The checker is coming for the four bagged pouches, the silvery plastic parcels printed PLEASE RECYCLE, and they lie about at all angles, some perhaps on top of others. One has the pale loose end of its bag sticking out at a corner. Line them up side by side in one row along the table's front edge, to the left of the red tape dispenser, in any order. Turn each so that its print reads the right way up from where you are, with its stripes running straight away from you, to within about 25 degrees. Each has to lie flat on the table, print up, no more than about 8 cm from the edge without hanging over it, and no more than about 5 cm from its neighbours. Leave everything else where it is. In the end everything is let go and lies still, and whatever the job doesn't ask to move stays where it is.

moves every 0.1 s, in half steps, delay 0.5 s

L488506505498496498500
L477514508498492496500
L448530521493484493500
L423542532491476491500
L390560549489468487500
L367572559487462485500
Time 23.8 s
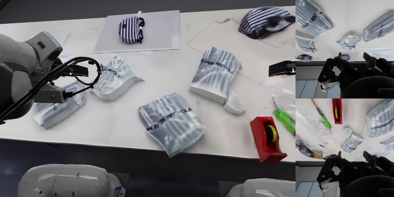C557 R590610333503587549400500506089e566568184 L417607348506585552401500511089e417569196

L352580568485458485500
L344582573481456488500
L341582578481456490500
L339582582479456490500
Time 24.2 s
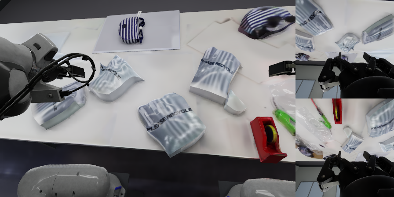C557 R590610333503587549400500506089e566568184 L410611349506587550400505504089e418565199

L337582582481456492500
L337582584481458492500
L337582584481462494500
L337584586482464496500
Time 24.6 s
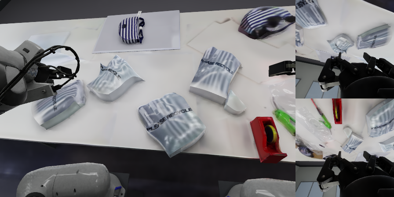C557 R590610333503587549400500506089e566568184 L390624356505589545402513484089e419554213

L340584588484470498500
L340584590484474502500
L338586590484480504500
L336586590484482506500
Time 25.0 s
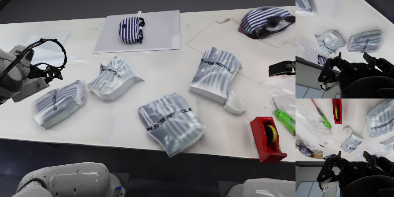C557 R590610333503587549400500506089e566568184 L367636364501593537408516463089e415544237

L334586590484486506500
L333588586482488506500
L335588582482490504500
L339588580482492502500
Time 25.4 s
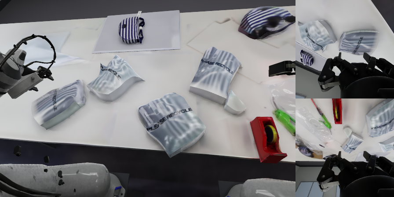C557 R590610333503587549400500506089e566568184 L345649372499596530417516447089e411542265

L353582578484496500500
L363576575486498499500
L384564567490500499500
L401552562492500499500
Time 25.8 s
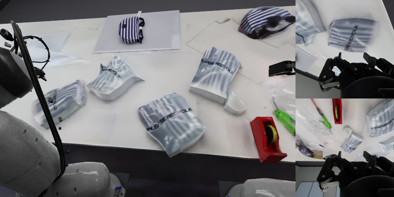C557 R590610333503587549400500506089e566568184 L325660381494597524422510439089e407549290

L427536551
L446524545498498498500
L469510535
L487500527
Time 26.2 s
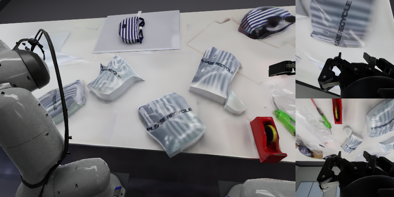C557 R590610333503587549400500506089e566568184 L301673390490599514425502434089e396567312

L496494520501496494500
L502492516501496494500
L501492512501496494500
L501494508
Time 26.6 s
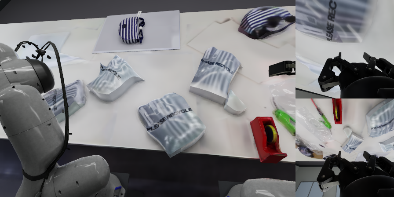C557 R590610333503587549400500506089e566568184 L290680394489599510425498434089e388580318

L501498506
hold
hold
hold
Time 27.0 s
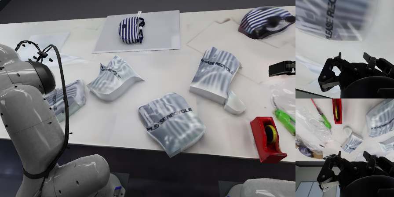C557 R590610333503587549400500506089e566568184 L289680396489599510425498434089e387583319

hold
hold
hold
hold
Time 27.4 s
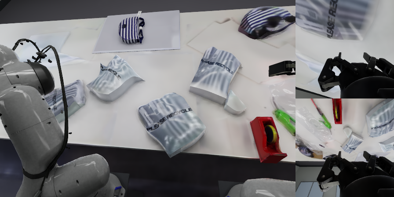C557 R590610333503587549400500506089e566568184 L289680397491599510426500433089e386583319

L500514498
L500530500
L500556500
L498576500
L494590503
L490594503
L488594505503502506500
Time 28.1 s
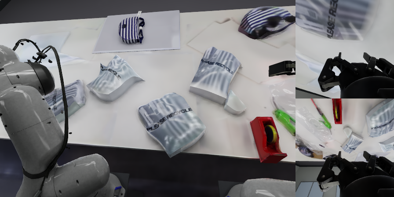C557 R590610333503587549400500506089e566568184 L289681397491599510426500433089e385584320

L486590505505502506500
L490576503505504506500
L492562501503504506500
L501538492502504504500
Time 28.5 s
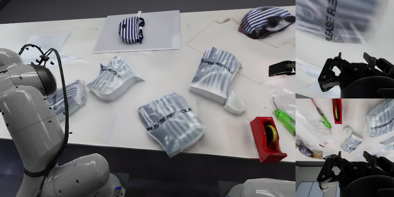C557 R590610333503587549400500506089e566568184 L290691397493599509426501432089e384588321

L508516483500506502500
L515504466498500498500
L519498448494494497500
L529496423489486491500
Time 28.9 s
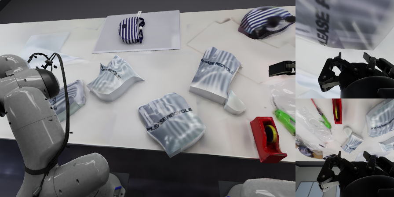C557 R590610333503587549400500506089e566568184 L291704396493599508427501432089e382594323

L537490406485478487500
L548488393487472487500
L556484390491470491500
L566482389493468495500
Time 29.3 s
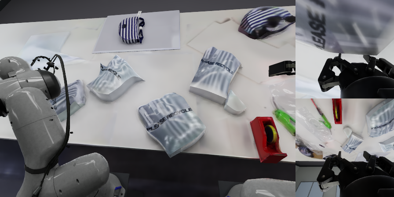C557 R590610333503587549400500506089e566568184 L292709394494600507427501431089e382595323

L572482391498468498500
L572482397500468502500
L575484400500470504500
L568484415500474504500
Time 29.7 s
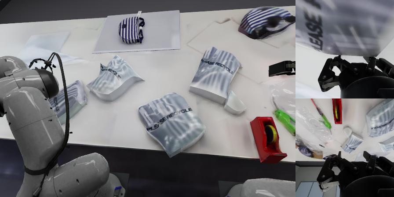C557 R590610333503587549400500506089e566568184 L294710384499600502435501424089e383592322

L559482428500480504500
L543482450500488504500
L531484465502492504500
L520484476502496504500
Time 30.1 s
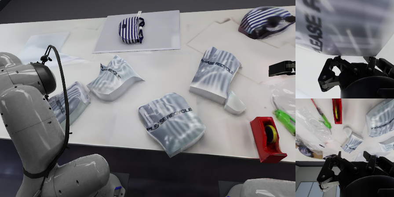C557 R590610333503587549400500506089e566568184 L300710371502600500448500414089e387583320

L514486481
L512488483
L511488485
L511490485
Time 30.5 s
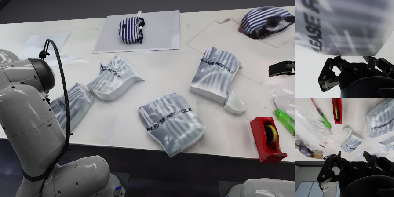C557 R590610333503587549400500506089e566568184 L307710364502600499457500410089e391577318

L513494487
L509498489
L505500493
L500502496
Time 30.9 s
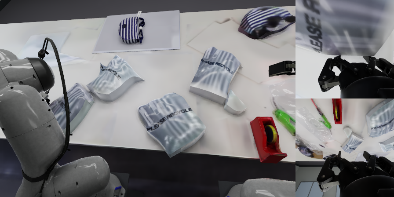C557 R590610333503587549400500506089e566568184 L307709363501600500458500409089e391576317

L496504500
L496504500
L496504502
L496504502
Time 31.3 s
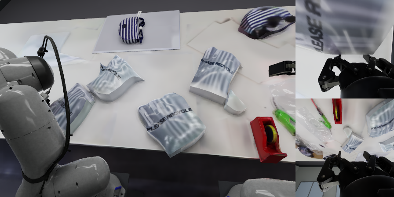C557 R590610333503587549400500506089e566568184 L309708361500600500458500409089e393573316

L496504502
L496504502
L496504502
L496504502
L496504502
L496504502
L496504502
L496502502
L496502502
L496502502
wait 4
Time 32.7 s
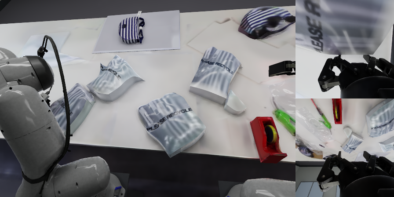C557 R590610333503587549400500506089e566568184 L309708361500600500458500409089e393573316

hold
hold
L492496501
L484496506
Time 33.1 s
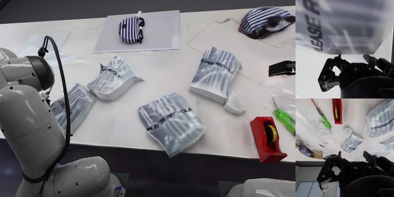C557 R590610333503587549400500506089e566568184 L309708361500600500458500409089e393574316

L484478506
L488462503
L496426498
L504396496
L513374493
L521364492
L533382491497504494500
L543402490497512494500
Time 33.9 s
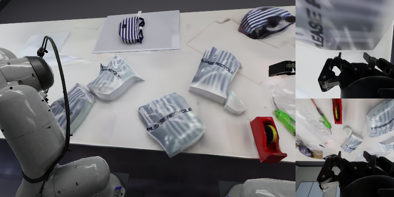C557 R590610333503587549400500506089e566568184 L306706363498600501458500409089e393573316

L559438488496526496500
L571464485496540496500
L593482483496564496500
L609490484496584496500
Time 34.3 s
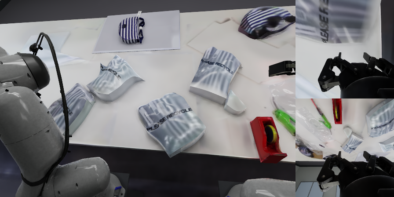C557 R590610333503587549400500506089e566568184 L303690364498600501455500411089e395567312

L619492487498598496500
L626490490502608498500
L628488490502612498500
L629486488504614500500
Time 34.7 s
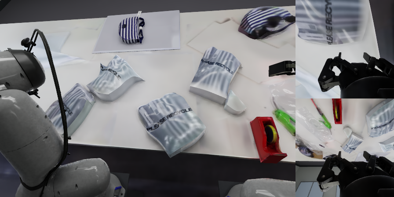C557 R590610333503587549400500506089e566568184 L307681364498600501443500418089e398561306

L627486486504616500500
L627486484504616500500
L627488484502616500500
L625488484502616500500
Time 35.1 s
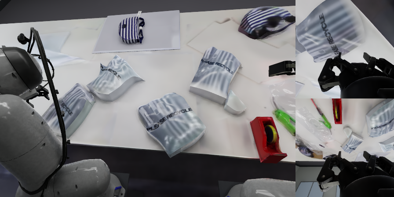C557 R590610333503587549400500506089e566568184 L321682365500600499411499455089e402556301

L625490484502616500500
L623490484502616500500
L621492482502616500500
L619492483502616500500
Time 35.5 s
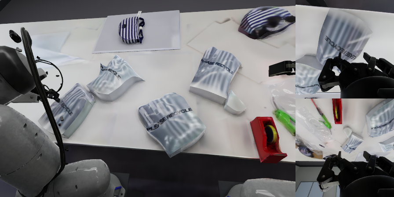C557 R590610333503587549400500506089e566568184 L337681366500600499401500513089e405551294

L617492483502616502500
L615492483502614502500
L607492484502606502500
L599492483502598502500
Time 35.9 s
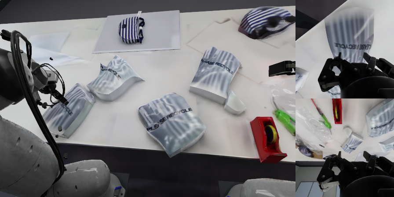C557 R590610333503587549400500506089e566568184 L354681367501600499425501566089e409547288

L583492482502584502500
L569494481502572502500
L552494481502554502500
L540494482502542502500
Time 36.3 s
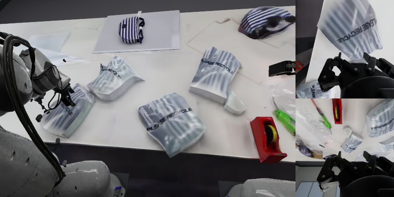C557 R590610333503587549400500506089e566568184 L370681368501600499474501597089e412545283

L527494483500526502500
L519496484500514502500
L513496485500508502500
L510496483
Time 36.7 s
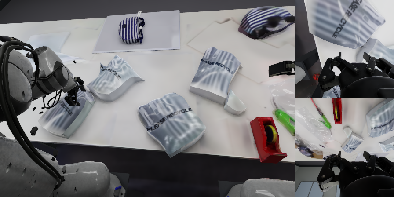C557 R590610333503587549400500506089e566568184 L382680368501600499516501599089e415544280

L510496483
L510496483
L511496485
L507496491
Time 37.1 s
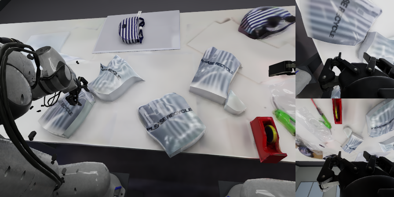C557 R590610333503587549400500506089e566568184 L385680368501600499528500596089e415544279

L504496496
hold
hold
L496502502
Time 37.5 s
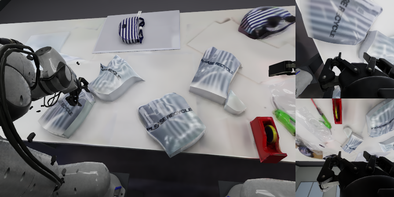C557 R590610333503587549400500506089e566568184 L385680367501600499530501595089e416543278

L498504502
L498504502
hold
hold
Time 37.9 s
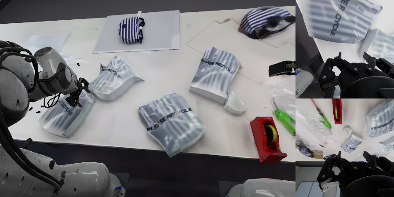C557 R590610333503587549400500506089e566568184 L386679366501600500531500595089e416543276

hold
hold
hold
hold
